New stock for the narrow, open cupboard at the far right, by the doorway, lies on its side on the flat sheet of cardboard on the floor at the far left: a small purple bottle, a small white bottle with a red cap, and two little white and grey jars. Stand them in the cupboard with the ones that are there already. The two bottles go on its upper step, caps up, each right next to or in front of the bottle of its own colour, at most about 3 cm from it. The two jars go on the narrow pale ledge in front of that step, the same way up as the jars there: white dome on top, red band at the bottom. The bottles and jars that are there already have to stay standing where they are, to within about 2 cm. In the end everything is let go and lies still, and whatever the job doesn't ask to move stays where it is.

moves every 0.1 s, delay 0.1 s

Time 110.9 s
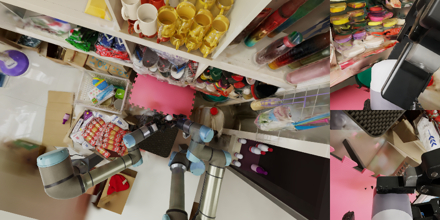C586 R513735254444579527420458457074 L515742254580542543547503412038

L499498500
L499498500
L499498500
hold
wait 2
R500499500500500500460
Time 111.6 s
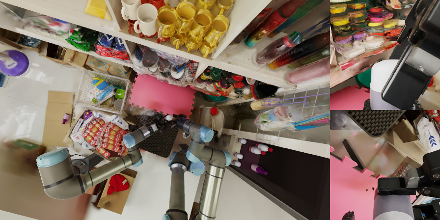C586 R513735254444579527420458457074 L515741254580542544547503412038

R500499500500500500460
R500499500500500500460
R500499500500500500460
R500499500500500500460
R500500500500500500462
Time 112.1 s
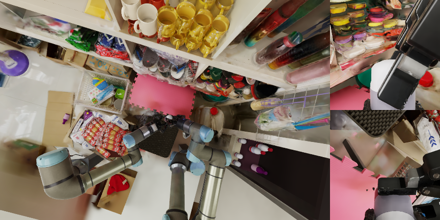C586 R513735254444579527420458457038 L515741254580542544547503412038

R500500500500500500462
R500500500500500500462 L500500500500500500529
L500500500500500500529
L500500500500500500529
L500500500500500500521
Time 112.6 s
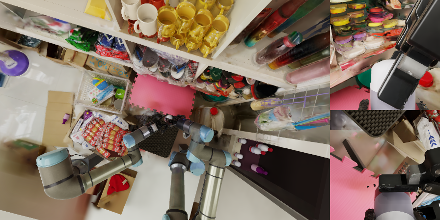C586 R513735254444579527420458457038 L515741254580542544547503412052

L500500500500500500509
hold
hold
R505502503499502500490
R521506509498508498490
R545513516496517495490 L500500500
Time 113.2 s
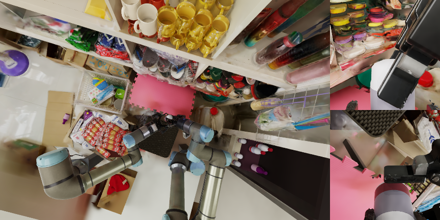C586 R515735255445579528419458458038 L515741254580542544547503412067

R571519520495527492490
R593523519493535490490
R613524514492542489490
R628525502491548489490
R637524486491553489490
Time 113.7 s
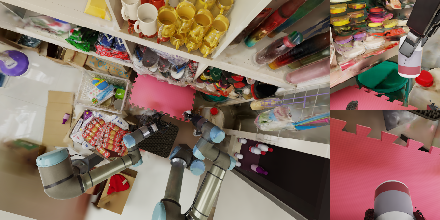C586 R554744262474588540405469508038 L515741254580542544547503412067

R640521466491557489490
R637517447492559489490
R627513429493559489490
R613509416493558489490
R594505408494556489490
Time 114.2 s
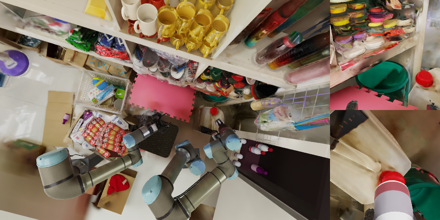C586 R615752241525593527447490584038 L515741254580542544547503412067

R575502406495552489490
R555500411496545490490
R538498423496537492490
R523498441497528494490
R512499463498517496490
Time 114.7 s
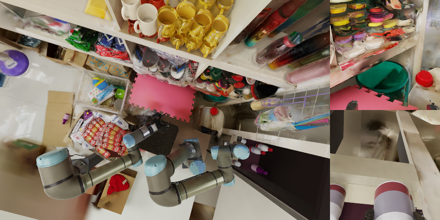C586 R644752201547588492517500599038 L515741254580542544547503412067

R504500484500507498490
R501501496
hold
hold
hold
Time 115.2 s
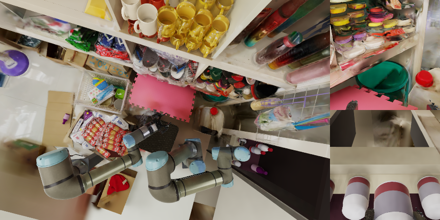C586 R646752195549586486527500596038 L515741254580542544547503412067

hold
L495501507499499500500
L481504525496495501500
L457509551492489503500
L430514575488482505500
L402518591485475506500
L375521600482469506500
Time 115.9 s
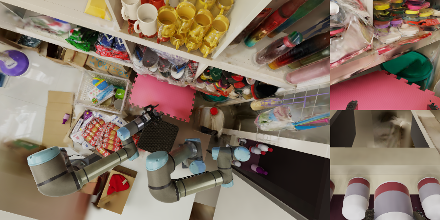C586 R646752195548586486527500596038 L497745274570550551560496420067

L412514565488479504500
L396516562487477503500
L364522564483470503500
L380518556485473503500
L371517542485471502500
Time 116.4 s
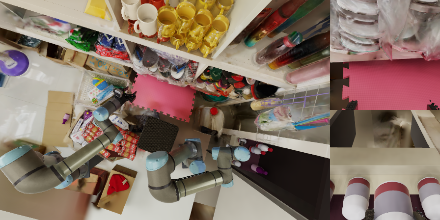C586 R646752195548586486527500596038 L443753309541568560589485457067

L342522532483465502500
L359518527485469501500
L360517507485468500500
L340520490483463500500
L359516490486467500500
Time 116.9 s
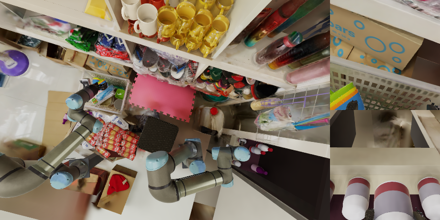C586 R646752195548586486527500596038 L381762320511583554598483507067

L371514473487468500500
L361516454485463499500
L378513459488468499500
L396510449489471499500
L396511435488469499500
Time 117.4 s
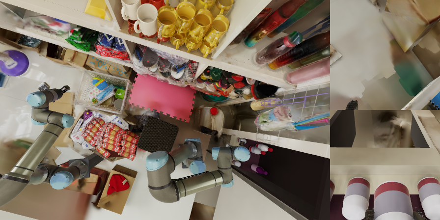C586 R646752195548586486527500596038 L319768306487593533579490560067

L409508443490472500500
L429507444491476500500
L434507438491476499500
L423507423490471499500
L449504441493479499500
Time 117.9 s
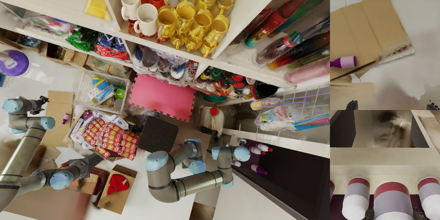C586 R646752195548586486527500596038 L280772277478597509545502589067

L471502463495487500500
L488501484498494500500
L498501496
hold
hold
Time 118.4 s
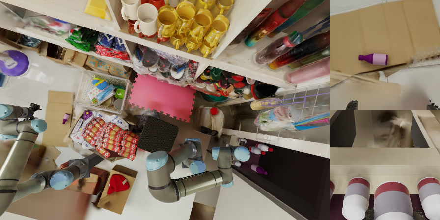C586 R646752195548586486527500596038 L269773264477597500530507595067

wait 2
L498504502500499499500
L495512507501494499500
L490526514502488498500
L486541521503481497500
L481556525503476496500
L477569525504471496500
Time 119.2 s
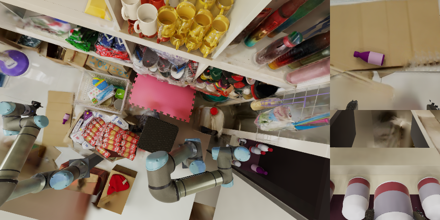C586 R646752195548586486527500596038 L266783270480598500514503599067

L473581523504468496500
L470591518504465495500
L469600513504463495500
L469606504504462495500
L471608496504462495500
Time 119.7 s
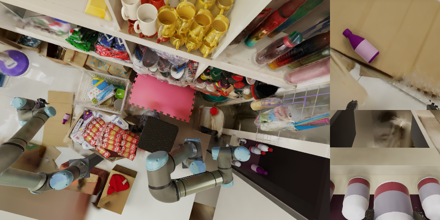C586 R646752195548586486527500596038 L253823279488599498461497592067

L474607487503463495500
L479603480503465495500
L483596475502468496500
L488583473501472496500
L491569474501476497500
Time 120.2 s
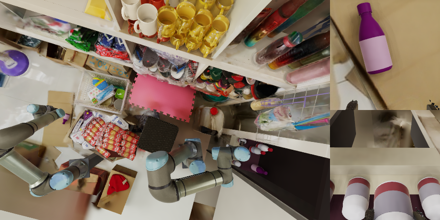C586 R646752195548586486527500596038 L243869272496600498418498557067

L495552479501482497500
L497533486500489498500
L499515494500496499500
L500504497
L500501498
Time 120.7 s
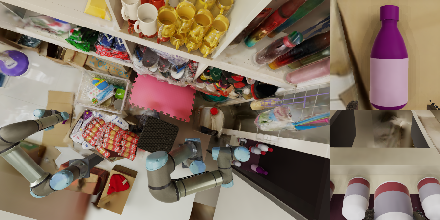C586 R646752195548586486527500596038 L241887265500600499408500538067

L501502498
hold
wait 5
R505503500 L499504498
R510506499 L498509496
R513508499 L498513494
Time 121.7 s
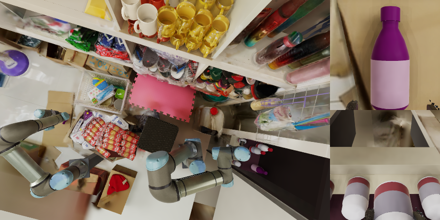C586 R647753195549586486527500596038 L241888264500600499408500538067

R513508499 L498513494501500500500
R513509499500500501490 L498513495
R513510499 L498513496
R512511499 L499514497
R512510499 L500514498
